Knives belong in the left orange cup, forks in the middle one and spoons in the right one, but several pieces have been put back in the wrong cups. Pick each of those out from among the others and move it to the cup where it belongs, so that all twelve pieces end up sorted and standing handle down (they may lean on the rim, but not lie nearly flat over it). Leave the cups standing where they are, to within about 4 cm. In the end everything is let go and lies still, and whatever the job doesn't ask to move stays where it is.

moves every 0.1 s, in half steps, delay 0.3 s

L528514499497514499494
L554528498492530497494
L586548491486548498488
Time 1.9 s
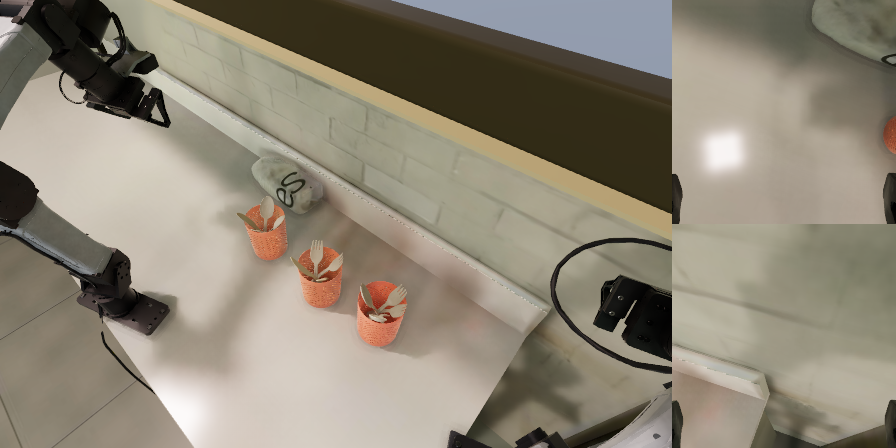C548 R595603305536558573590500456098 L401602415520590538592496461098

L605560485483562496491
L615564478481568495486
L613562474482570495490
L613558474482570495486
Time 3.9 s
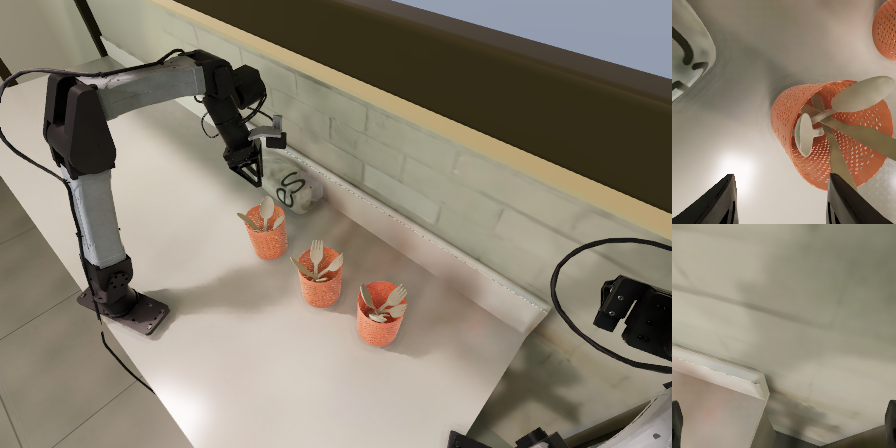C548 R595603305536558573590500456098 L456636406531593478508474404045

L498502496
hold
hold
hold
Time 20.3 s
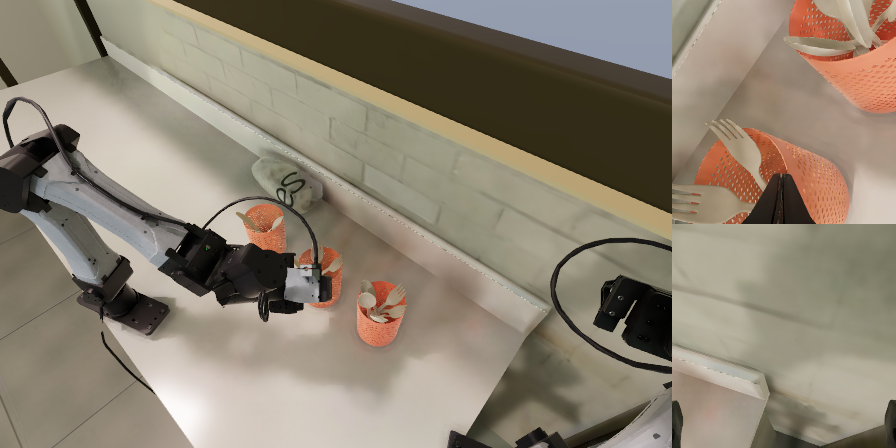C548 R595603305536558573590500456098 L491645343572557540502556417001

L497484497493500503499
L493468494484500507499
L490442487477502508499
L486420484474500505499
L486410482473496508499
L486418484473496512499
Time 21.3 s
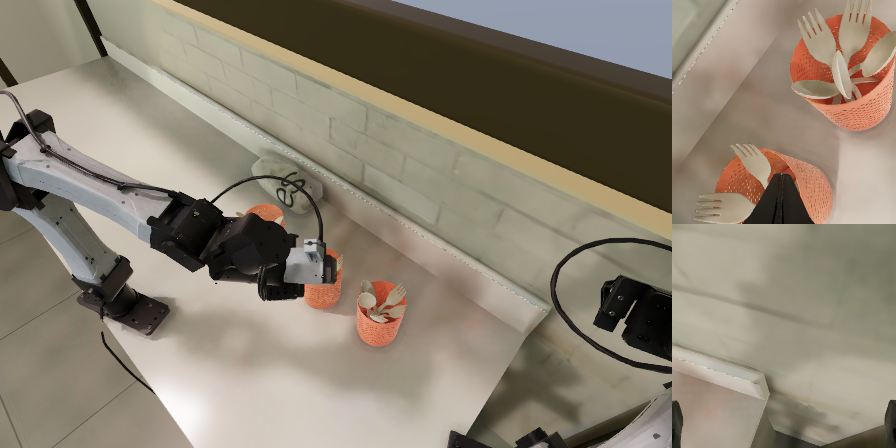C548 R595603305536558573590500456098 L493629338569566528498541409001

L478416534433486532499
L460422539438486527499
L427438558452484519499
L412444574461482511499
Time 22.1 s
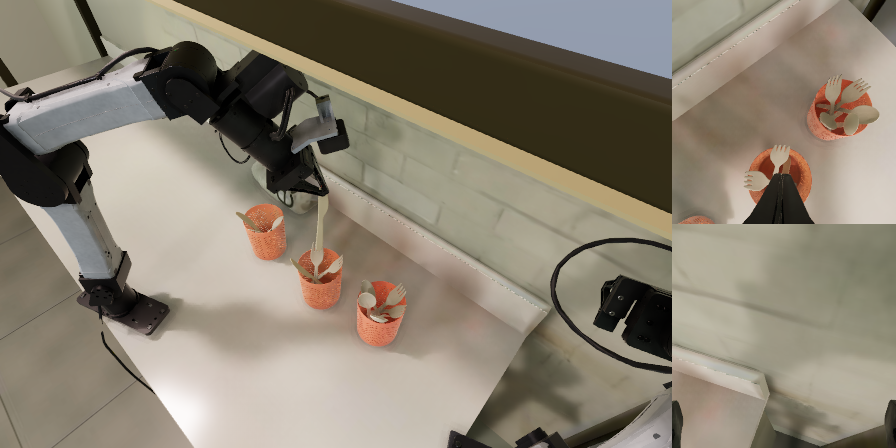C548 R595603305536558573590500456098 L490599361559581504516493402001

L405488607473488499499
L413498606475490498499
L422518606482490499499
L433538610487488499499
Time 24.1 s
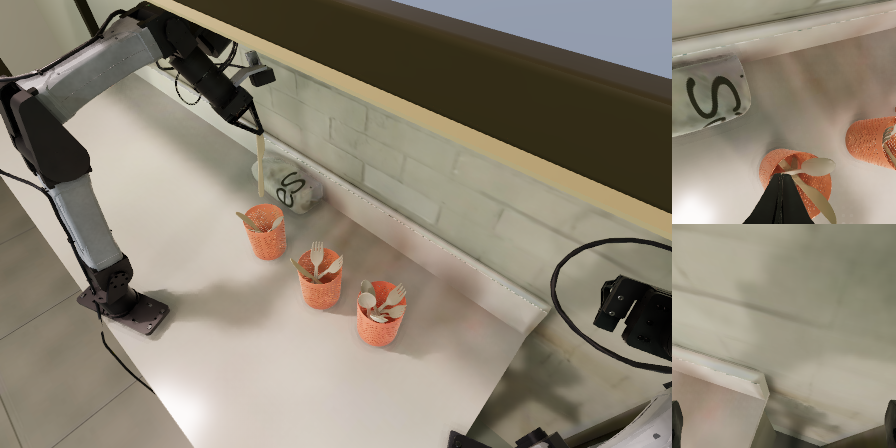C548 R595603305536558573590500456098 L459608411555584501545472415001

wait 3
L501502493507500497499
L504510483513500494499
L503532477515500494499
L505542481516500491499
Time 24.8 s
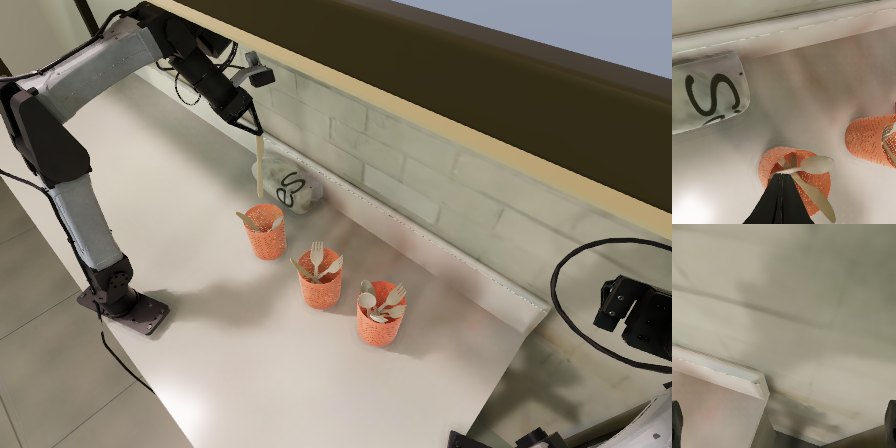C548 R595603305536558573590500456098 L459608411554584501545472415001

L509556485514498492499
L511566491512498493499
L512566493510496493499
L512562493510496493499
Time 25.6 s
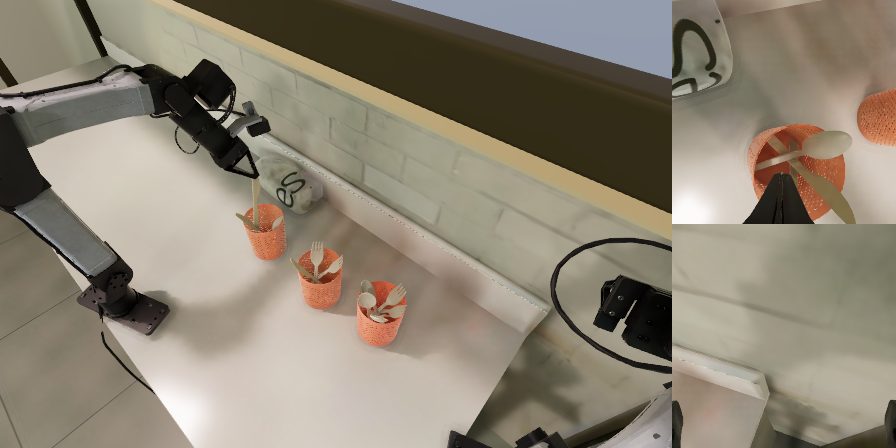C548 R595603305536558573590500456098 L455631400554584500544472414001

L508518508507496497499
L506510515505494498499
L506504515506494499499
L505504511504496500499
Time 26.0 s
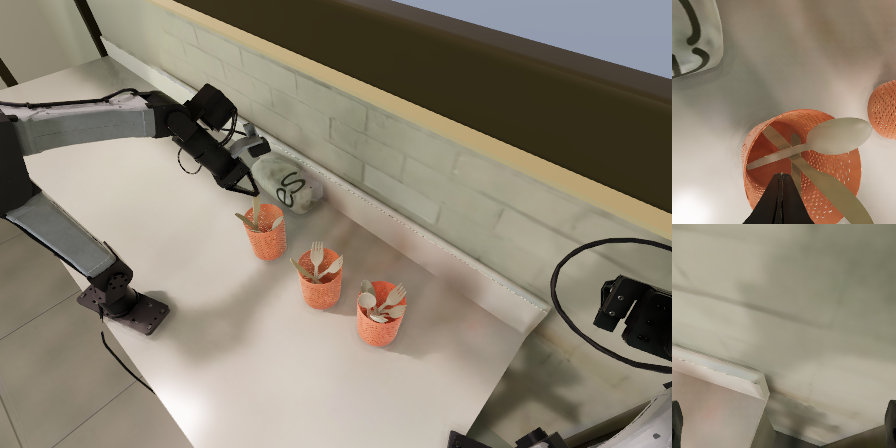C548 R595603305536558573590500456098 L454639397554584501544473414001

L506502508504496500515
L504502509503496501515
L503502507503496501512
L503504507
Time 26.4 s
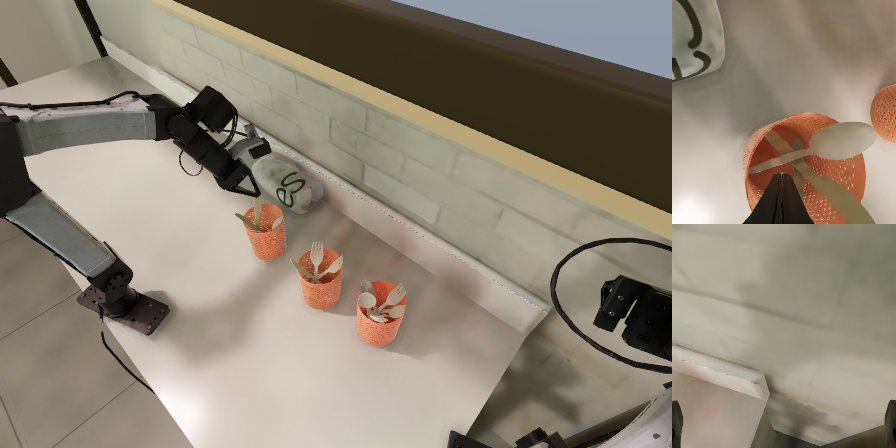C548 R595603305536558573590500456098 L455639398555584502544473414003

L503504507
L502502505
L501504502
L502504499
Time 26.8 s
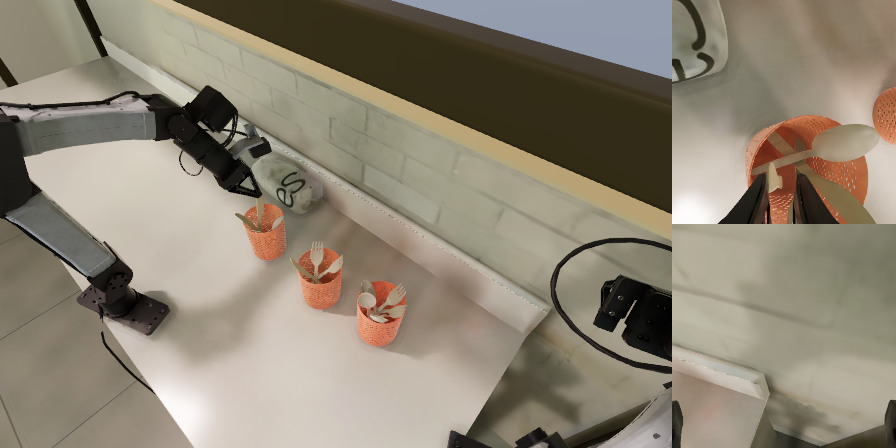C548 R595603305536558573590500456098 L455639399555584503545474414015

L502504499
L501504497
L501504497
L501504497
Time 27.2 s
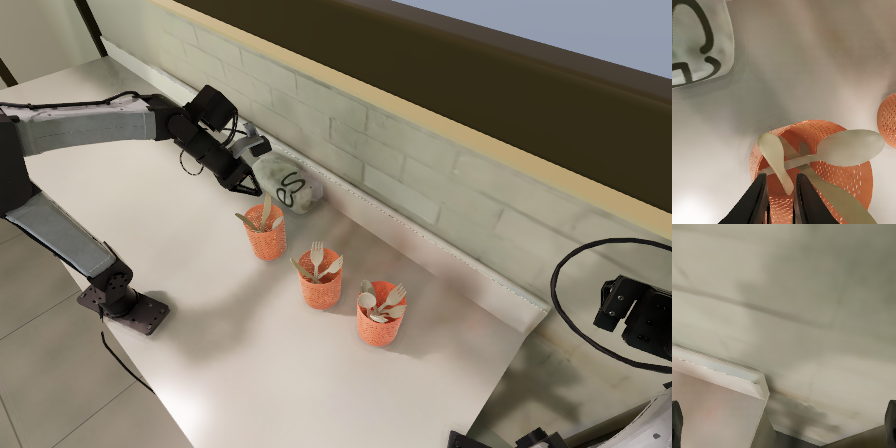C548 R595603305536558573590500456098 L455639399555584505546475415015

L501504497
hold
hold
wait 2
L491478500498500501500
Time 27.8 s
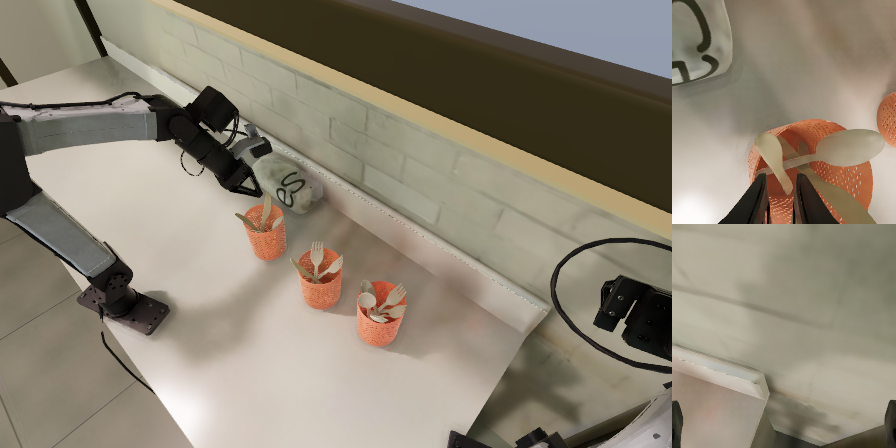C548 R595603305536558573590500456098 L455639399554584504546475415015

L482456499497500503500
L485430500496494502500
L495410502499488498500
L508432483497466493500
L520458461492444491500
L528482429485428487508
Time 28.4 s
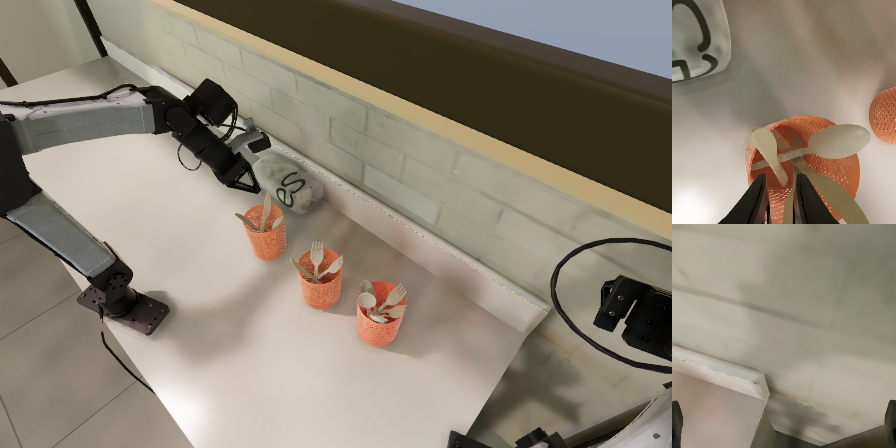C548 R595603305536558573590500456098 L455633399554584504547474415015

L533492420482414484508
L531498425480404480509
L531498432481398476505
L527498433481394471507
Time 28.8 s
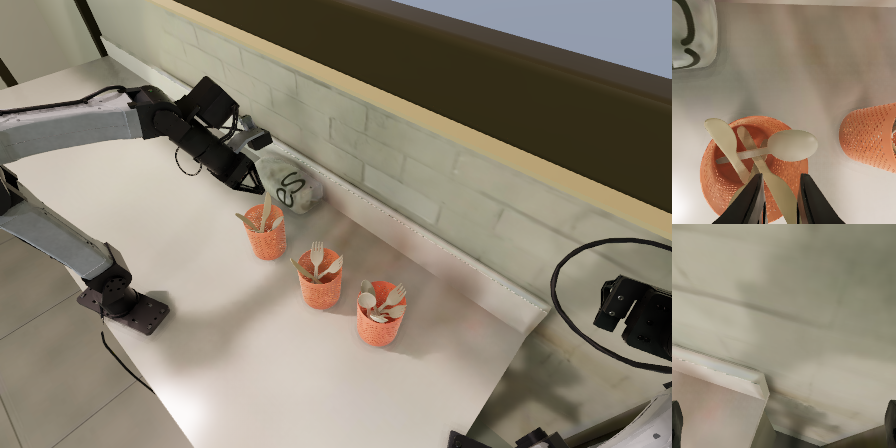C548 R595603305536558573590500456098 L459631386553584511564468430022

L526496434482394469505
L525498432483394466507
L525504432483396466505
L521510443484412474505
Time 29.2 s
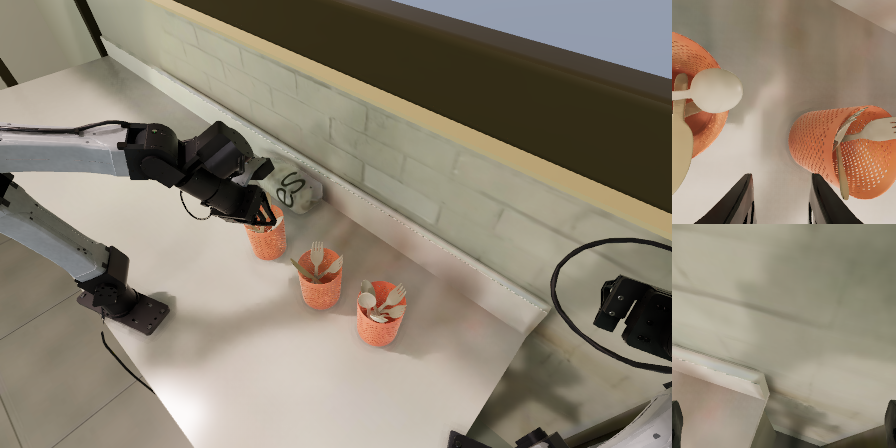C548 R595603305536558573590500456098 L464634367552582522583458462031

L519502454487428475500
L512482488493448479500
L504476509500464485500
L496476521502476490500
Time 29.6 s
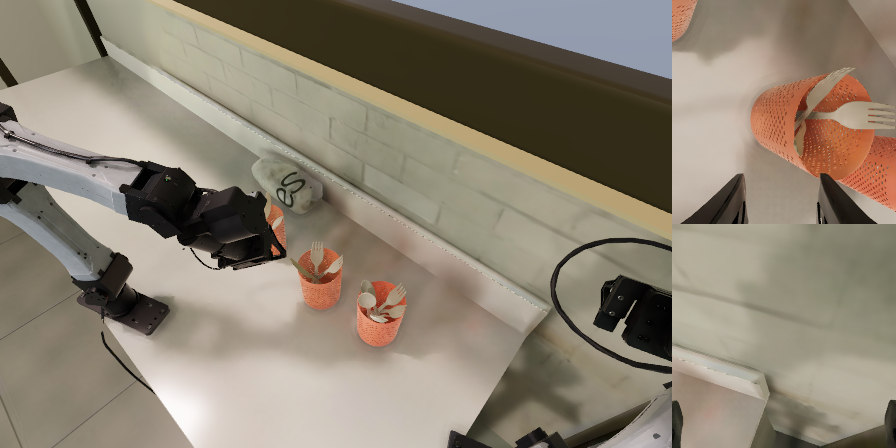C548 R595603305536558573590500456098 L468640350549581533586449497037

L495480519507486495500
L496482515505490498500
L496482515506494499500
L499484512506496499500
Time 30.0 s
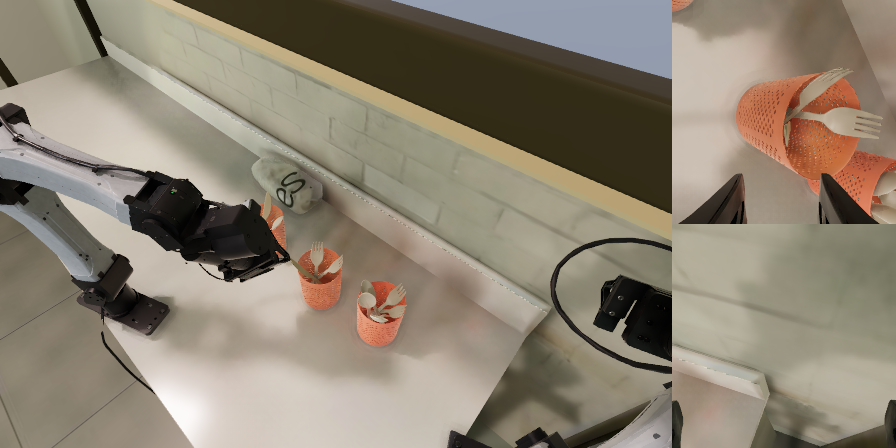C548 R595603305536558573590500456098 L469639350549579537582444510037

L499490507
L498496505
hold
hold
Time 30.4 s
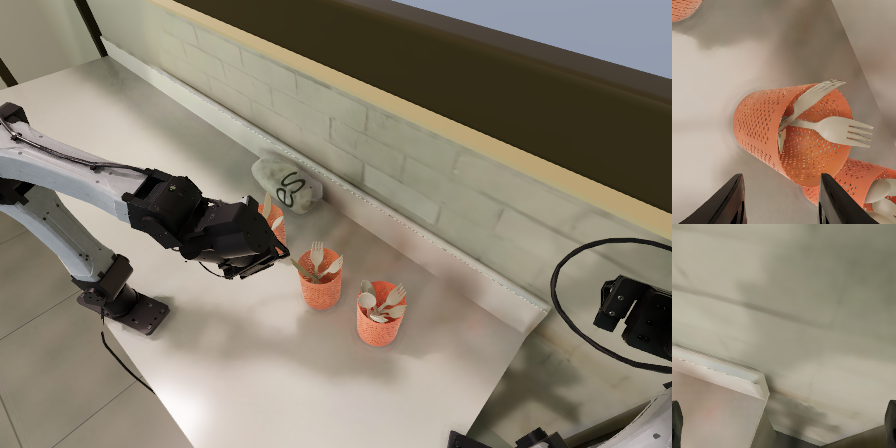C548 R595603305536558573590500456098 L469637351549577541582443510037

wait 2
L512512503496502495500
L523524507495504493500
L527538508495504493500
L526552510497506497500
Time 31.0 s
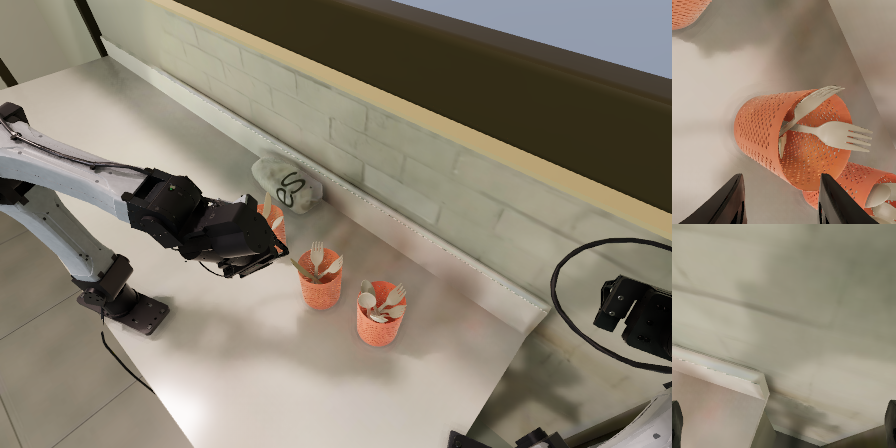C548 R595603305536558573590500456098 L469637351548577541582443510037

L527558506498506501500
L528556503496506502500
L525548502496506502500
L519542503497506503500
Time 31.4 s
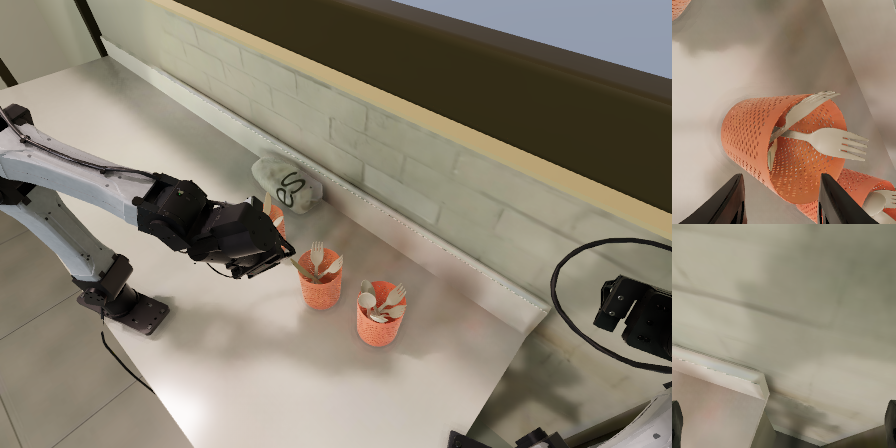C548 R595603305536558573590500456098 L472642353551575542580440511037

L508530499500506504500
L500520496501506506500
L496516495501506506500
L496516495501506506500
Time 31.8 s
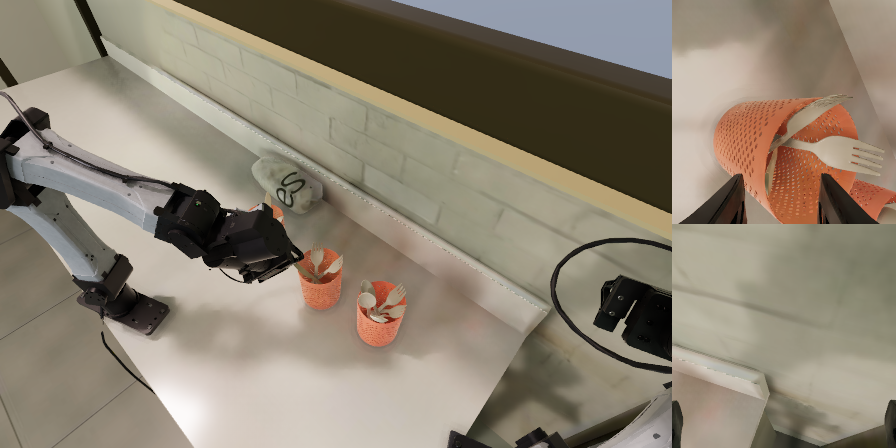C548 R595603305536558573590500456098 L475646354551575542580440510037

L495516498501504506500
L495516498501504506500
L495516498501504506500
L496516500501504506500
L496514500500504504500
L495512498
L496510495
L500506496
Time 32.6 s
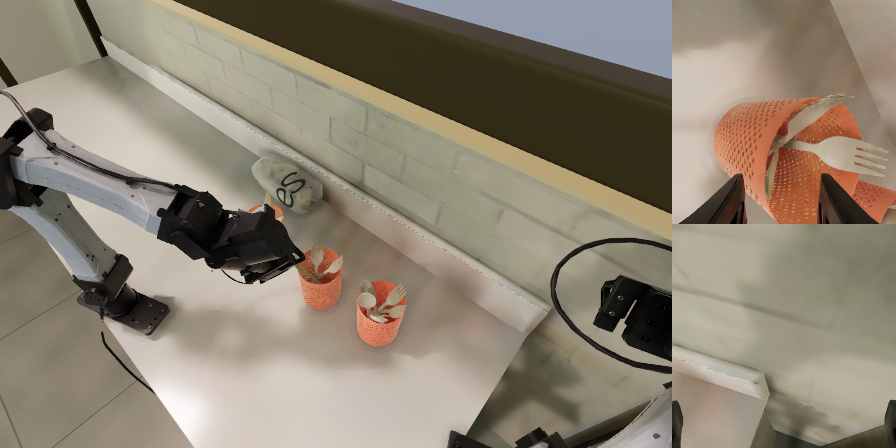C548 R595603305536558573590500456098 L475646354550576542581441509037

L503502497
hold
hold
hold
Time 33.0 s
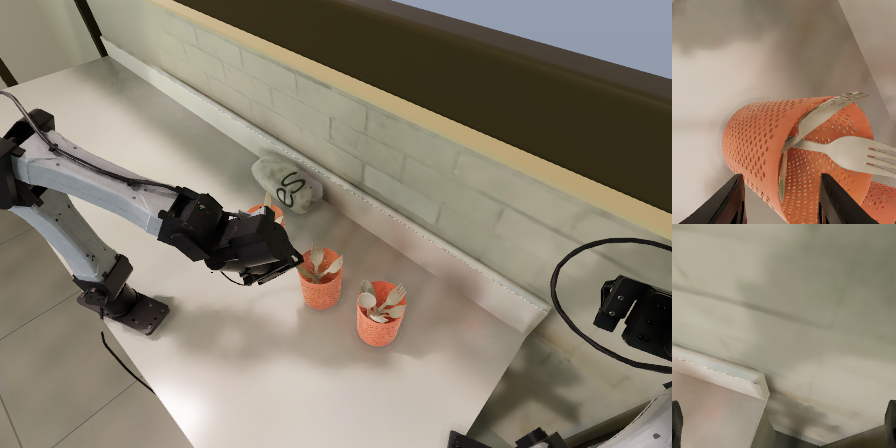C548 R595603305536558573590500456098 L475648354550576541582443508037

hold
hold
L498500501500500500463
L498500501500500500463
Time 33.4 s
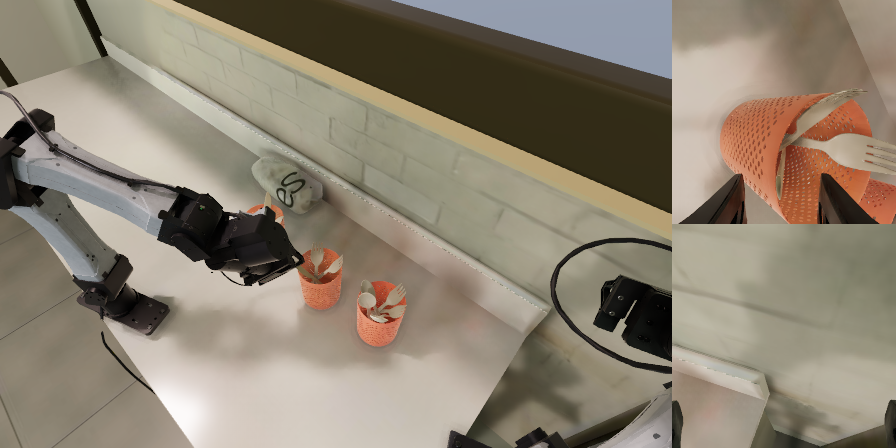C548 R595603305536558573590500456098 L475648354550576541581442508037

L498500501500500500483
hold
hold
hold
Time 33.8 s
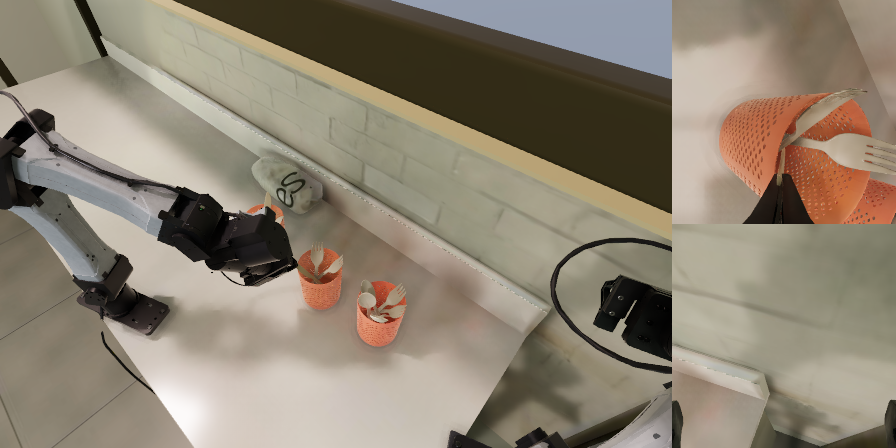C548 R595603305536558573590500456098 L475648354550576541581442508001

L484486503502500514500
L469474505502500525500
L463438505504500529500
L461414506504500524499
L454406509504500520500
L446408511502500514500
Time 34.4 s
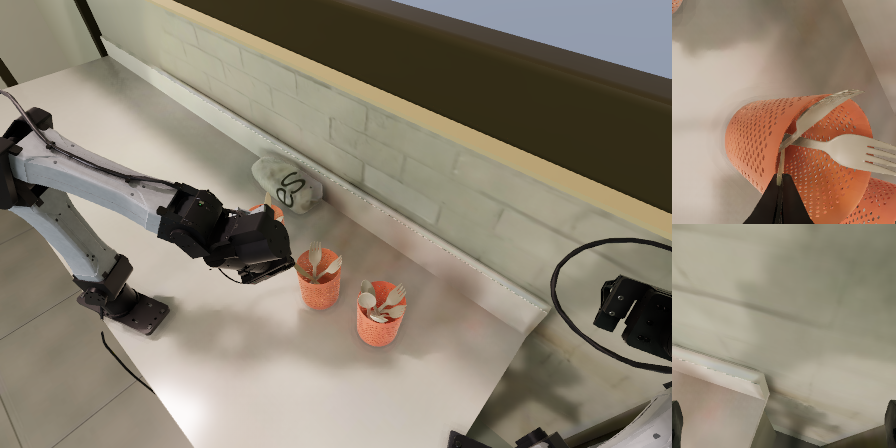C548 R595603305536558573590500456098 L473644354545579541585448508000

L433398512500500511500
L429382514499500507500
L431366517499506503500
L432362519500514500500
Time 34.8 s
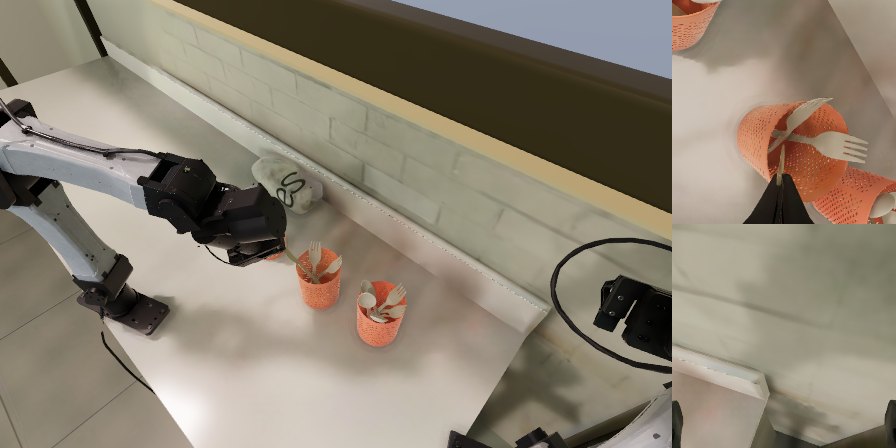C548 R595603305536558573590500456098 L468631354540582541588454507000

L435376546504536498500
L442390567509558496500
L442422591511574504500
L447440593513590510500
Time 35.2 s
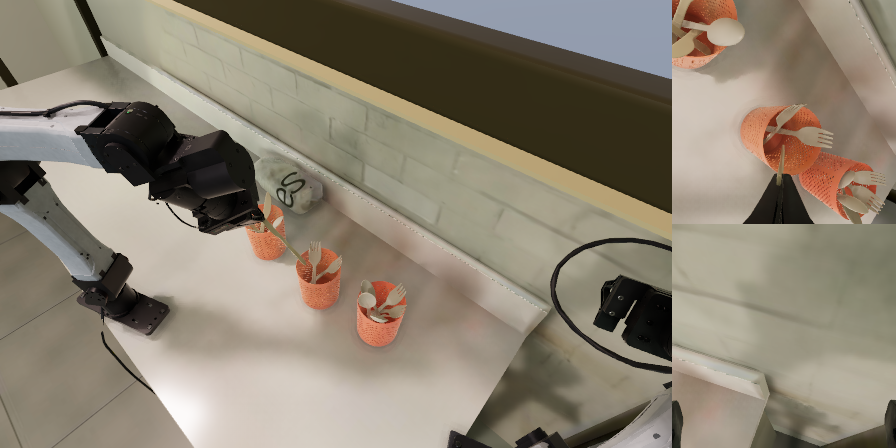C548 R595603305536558573590500456098 L461610357545581538587451503000

L459460597516600511500
L467470593517606508500
L470490596519606505500
L473506602522606501500
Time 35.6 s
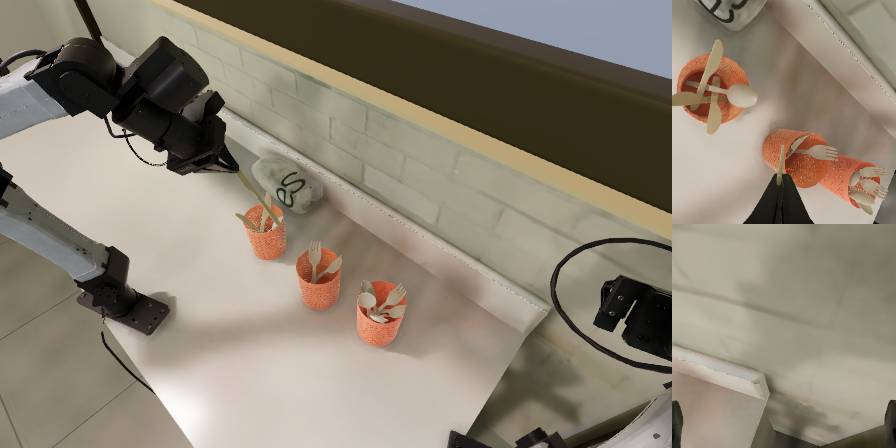C548 R595603305536558573590500456098 L449601380549582528587455479000

L476522585521590502500
L483526566520572500500
L497506528518552496500
L509486505514536492500
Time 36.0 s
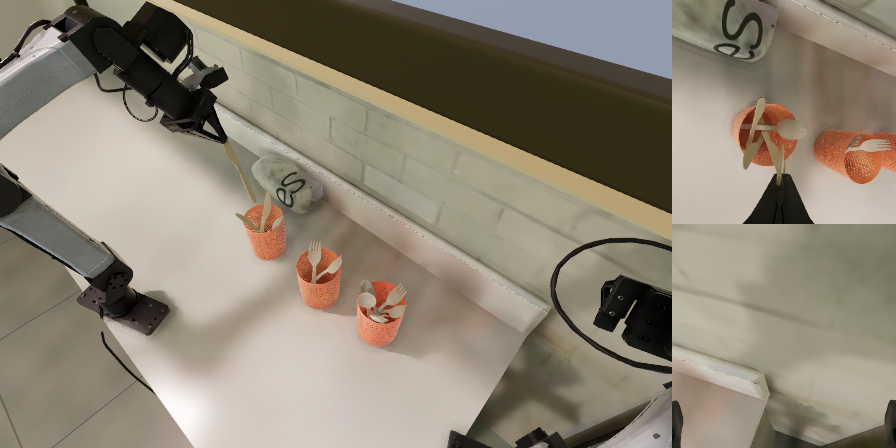C548 R595603305536558573590500456098 L441605402551585513576463447000

L511478495511520491500
L510478498507512490500
L507478501505506491500
L507478501505504491500
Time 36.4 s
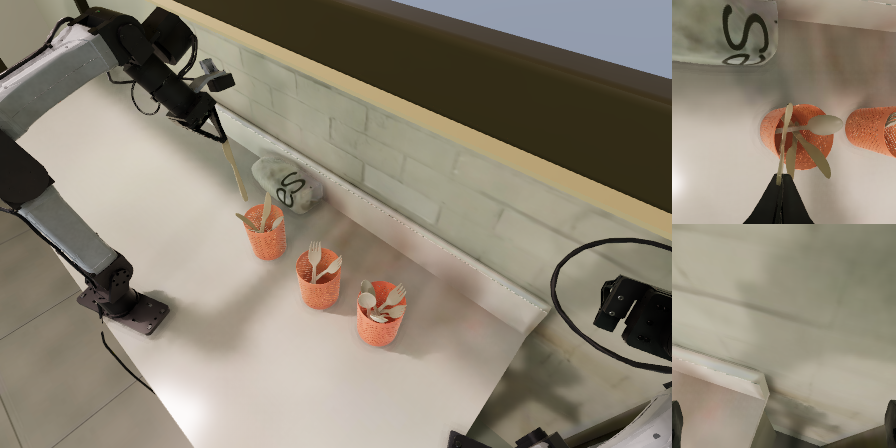C548 R595603305536558573590500456098 L441608406551586506564467431000

L505480502503502492500
L504486500
L503492501
L500496500
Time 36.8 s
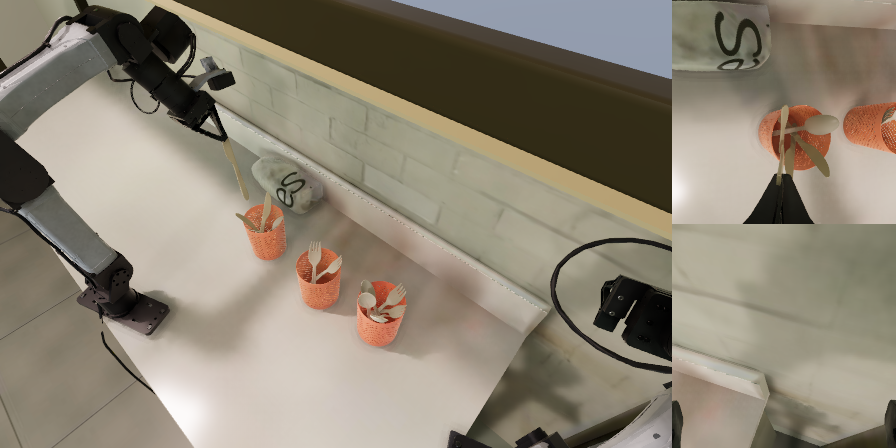C548 R595603305536558573590500456098 L441607406553584506561466428000

hold
hold
hold
hold
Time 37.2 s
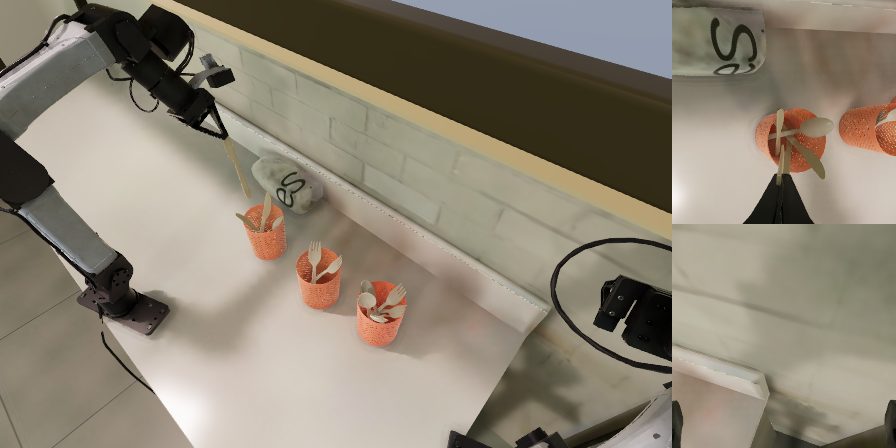C548 R595603305536558573590500456098 L442606405555584506560465428000

L509510500505500502500
L516524502510500502500
L524550496510500502500
L526574489507498506500
L526584489506496504500
L525586491507494501500
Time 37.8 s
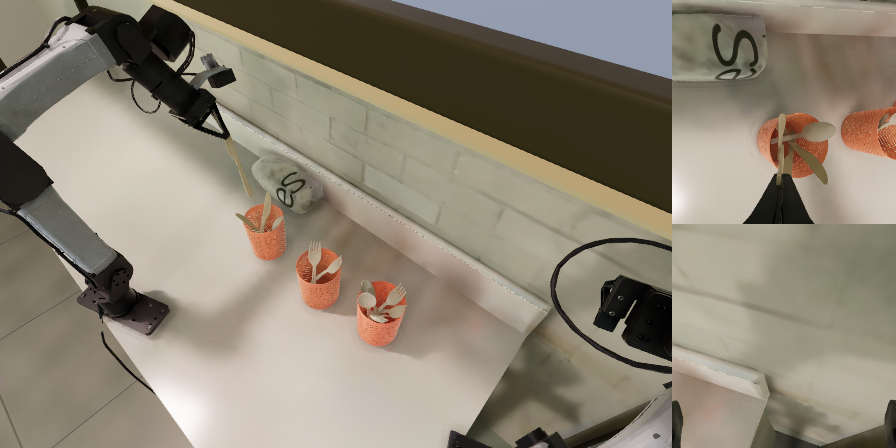C548 R595603305536558573590500456098 L443608405555583507559467427000

L523584492506494499500
L523580492507494497500
L523574492507494497500
L521574489506494499500
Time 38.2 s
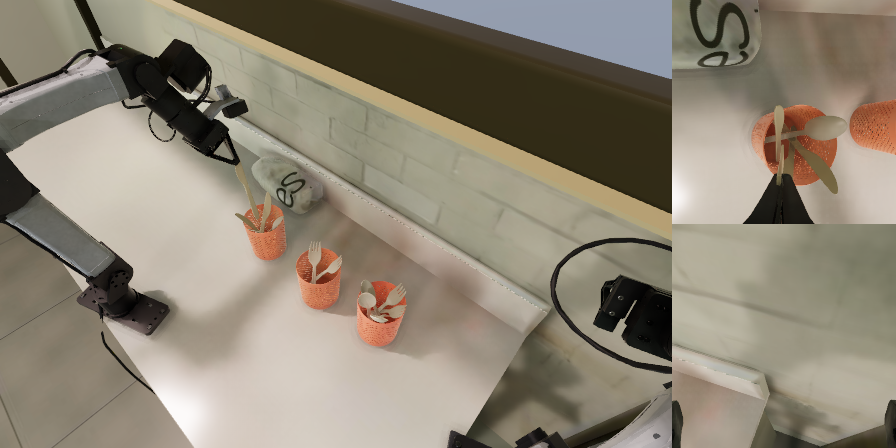C548 R595603305536558573590500456098 L446623401553585505559467426000

L518560490504494500500
L512550493504494500500
L504532498501494502500
L497520499497494503500
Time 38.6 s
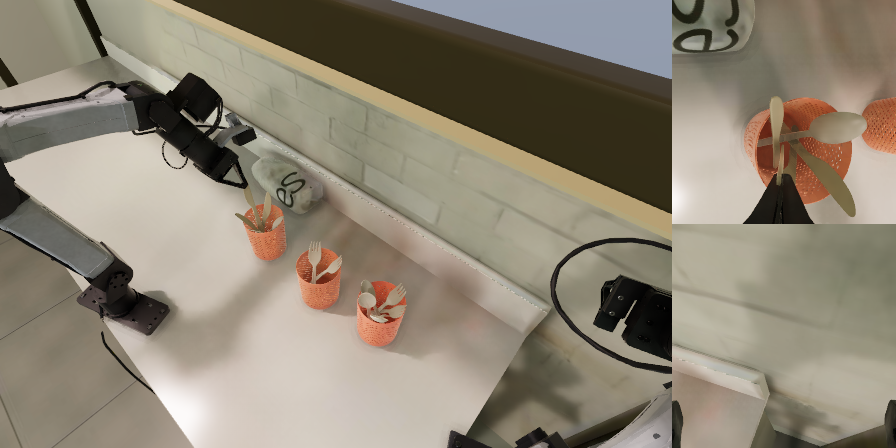C548 R595603305536558573590500456098 L449635397553585505559467426000

L497512499497496503500
L497512499497496503500
L497512497497496503515
L497512497497496503515
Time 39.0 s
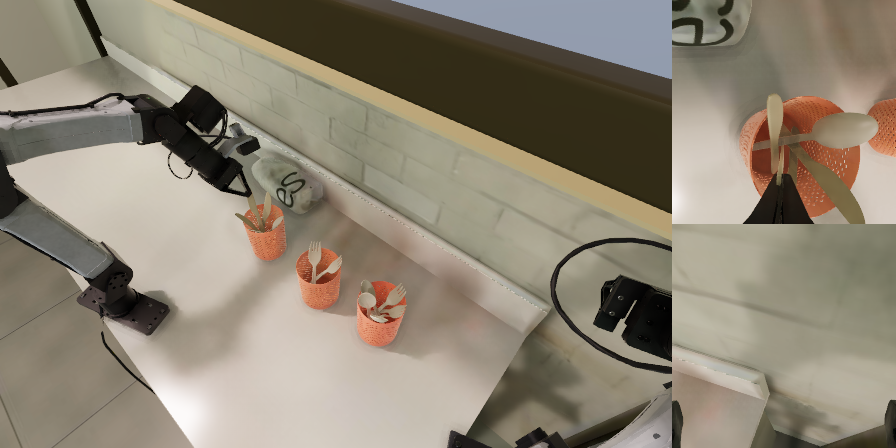C548 R595603305536558573590500456098 L449638397553584505560467427000

L498512496497498503512
L497512497
L497512499
L497512499
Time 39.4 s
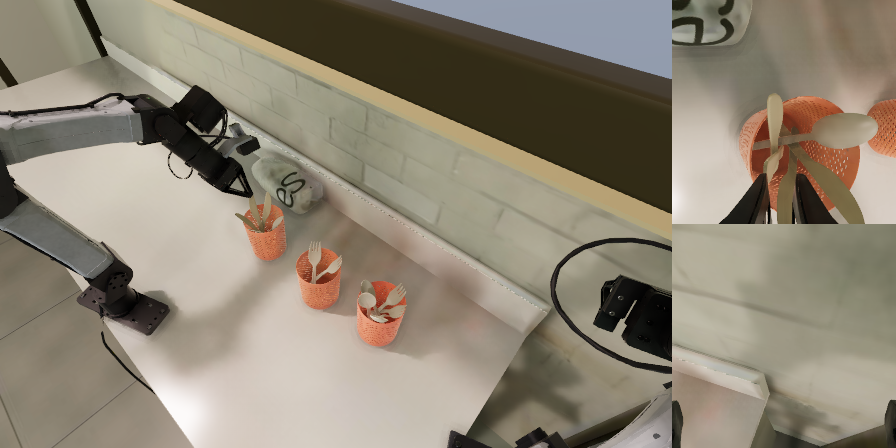C548 R595603305536558573590500456098 L449638397553584505560466428015

L497510499
L498508501
L500504500
hold
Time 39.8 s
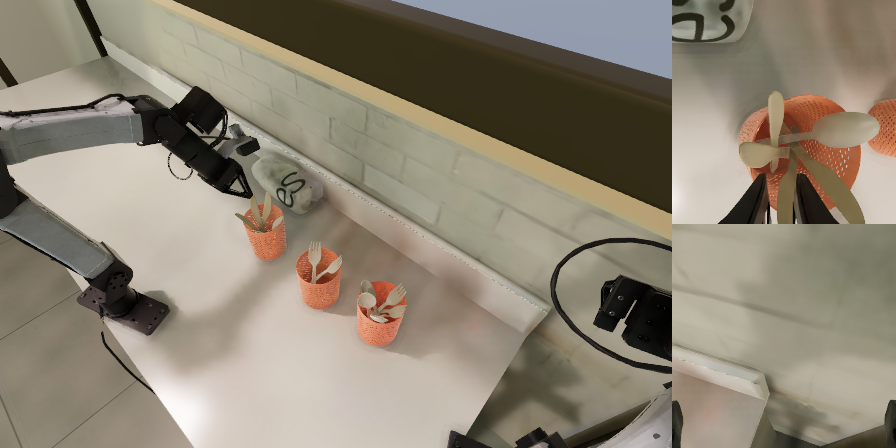C548 R595603305536558573590500456098 L449639396553585505561466428015

hold
hold
hold
R488518512489494509494 L488482499499500503500
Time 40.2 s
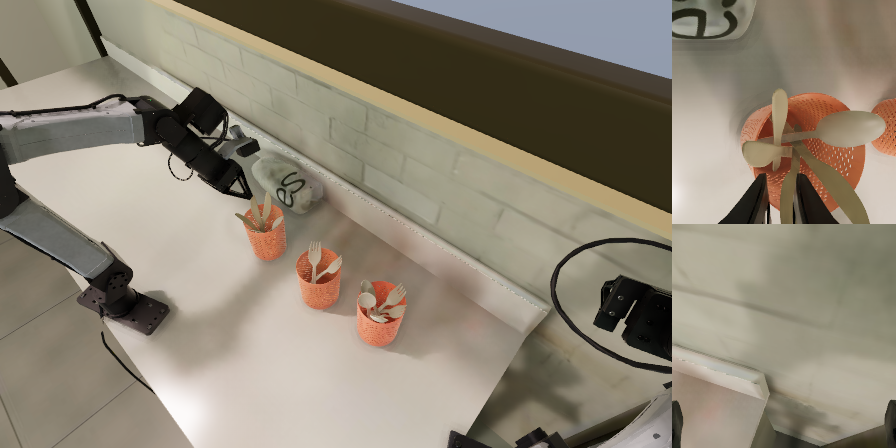C548 R595603305536558573590500456098 L449639396552585505561467428015

R473536523479488518494 L477464497
R448554545466476528488 L456438504501494508500
R437564556459472536491 L442414512507492510500
R422564565454470535486 L400404522519478518500
R416562568453474532490 L364408518527466525500
R401558568455476526485 L335416512530456533500
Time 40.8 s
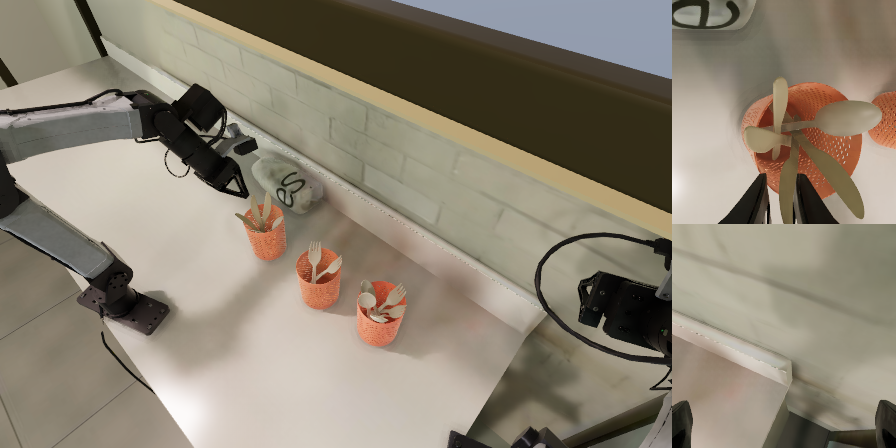C548 R586609313514571569596506474084 L446634397549587505564468430015

R392554567458478523490 L324420512533450536500
R382554559462482517486 L348432512530456533500
R377550552468484512491 L375444509525462528500
R368548543476486504486 L423464503514478518500
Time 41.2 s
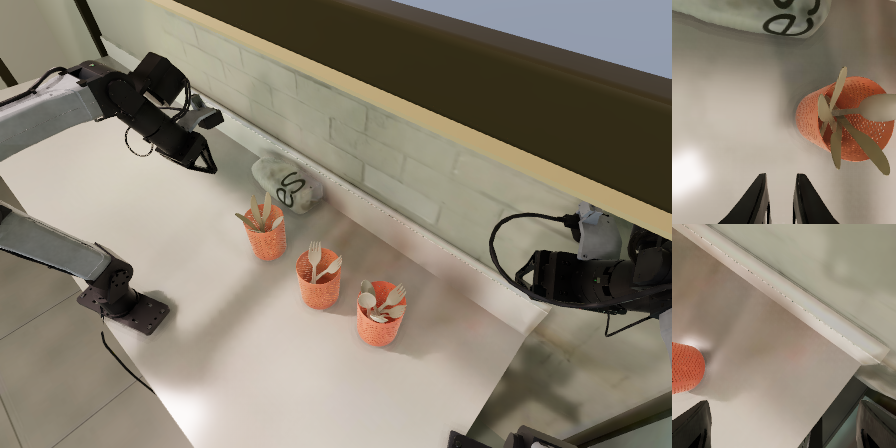C548 R569621325486587547598519494066 L426620401537589527580485442015

R365548535481488502491 L459476501508490509500
R384538520488492499491 L479484498504498505500
R406530511495496498495 L486482498505500502500
R451514508 L488482499505500502500
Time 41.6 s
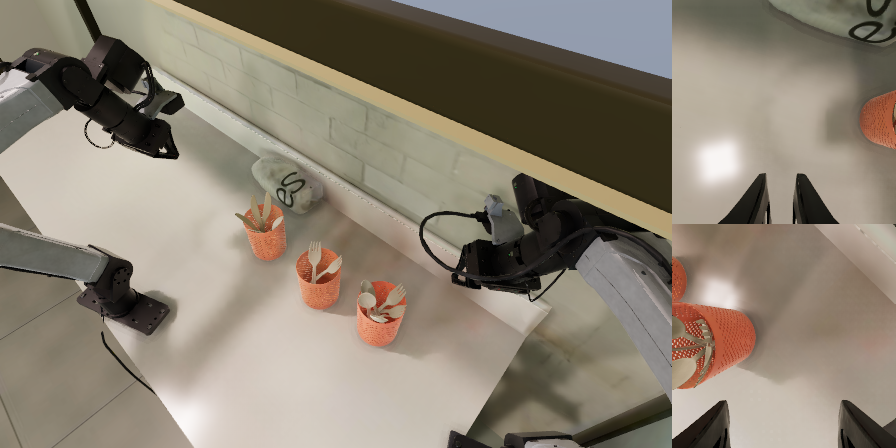C548 R546631331475593526597523507049 L412615402523589540589497454015

R482506508501506497500 L488482499505500502500
R501506508500508496500 L488482499507500501500
R507506506498506496500 L491484500
R506506504498506496500 L493488499
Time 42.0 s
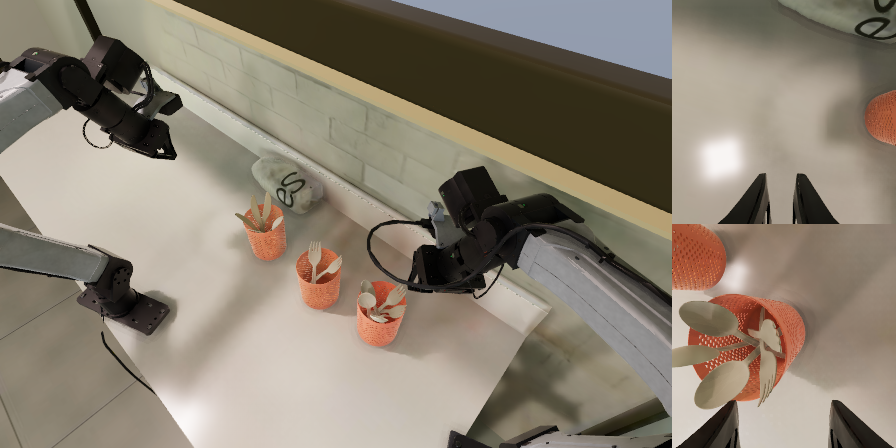C548 R533634331473594523596525512044 L412615402522589539589498454015

R505506502 L497492499
R503504501
R503504501
hold
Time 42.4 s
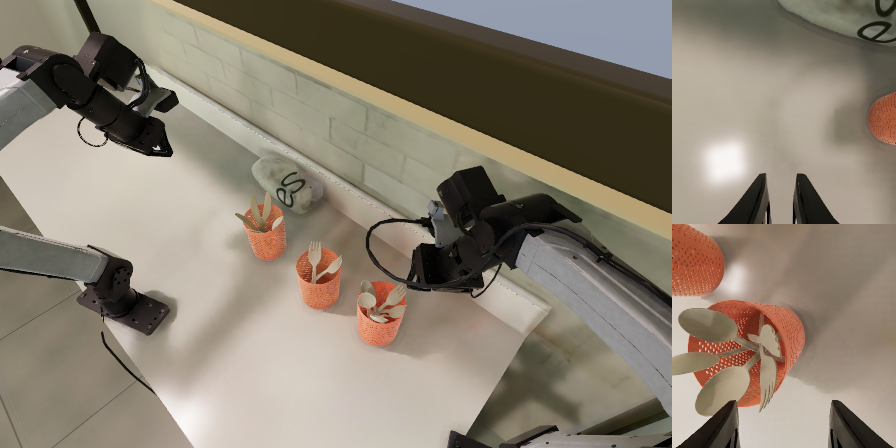C548 R533634332474594523597524510044 L410613402522588542589500454015

hold
hold
hold
R492494512510498513500
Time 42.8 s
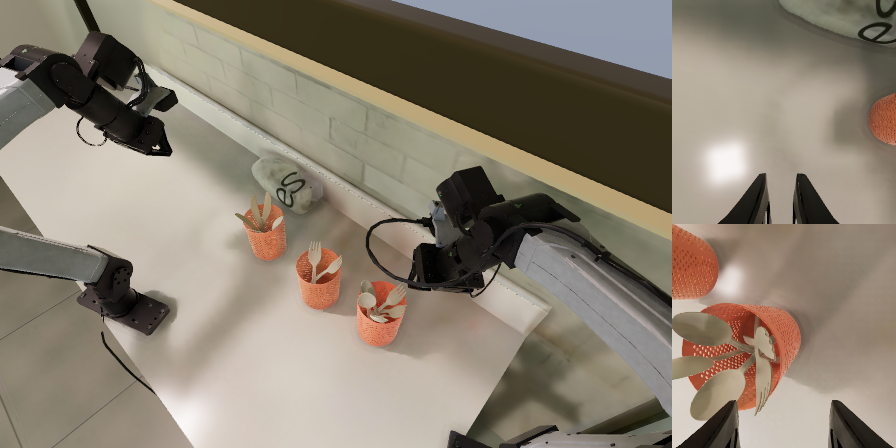C548 R534635332476594523597523508044 L410613402522588542589500454015

R484486524522496525500
R481492530529496531500
R479492531534496533500
R473506527528494525500
R471522524519494513500
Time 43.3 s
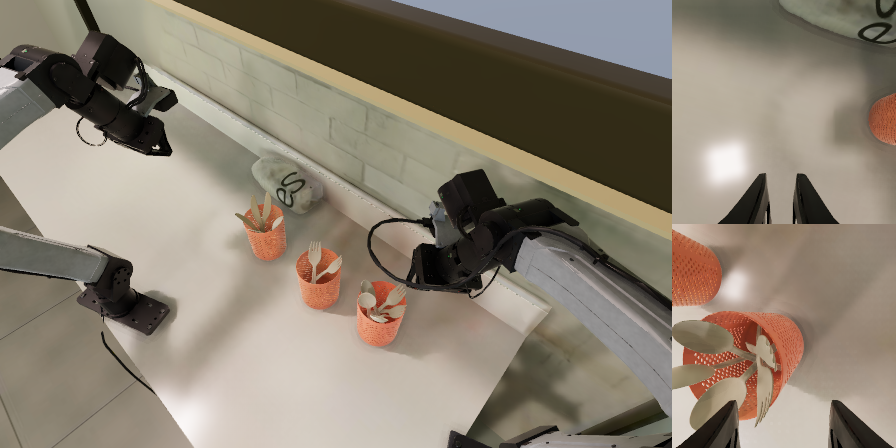C548 R533637334471591528596528508044 L410612402522588542589500454015

R468528523512496508500
R469532518508496508500
R473532514504498505500
R480528509
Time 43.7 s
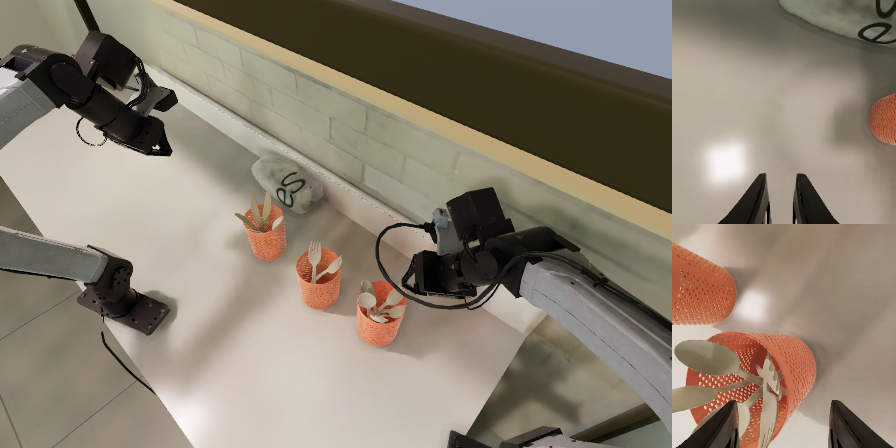C548 R531641336464586535593534512044 L410612402522588542589500454015

R485514506
R493504505503500503500
R495500504
R497498503
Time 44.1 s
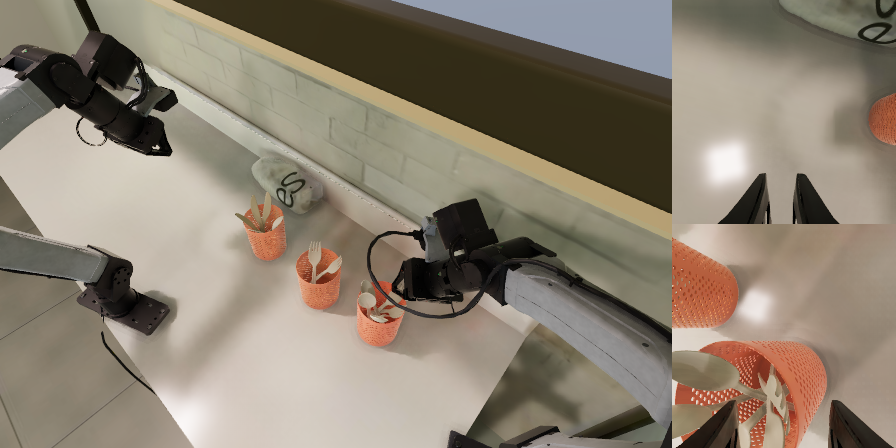C548 R528647337462586534593536513044 L410612402522588542589500454015

hold
hold
hold
R498500501500498500460
